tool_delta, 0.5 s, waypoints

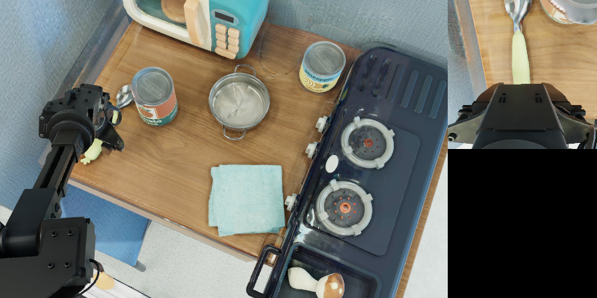R -198 722 267, -17 98 8, 86 19 -47, 40. Camera 771, 0 94 33, 100 0 0

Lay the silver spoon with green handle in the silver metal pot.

R507498536501500498501
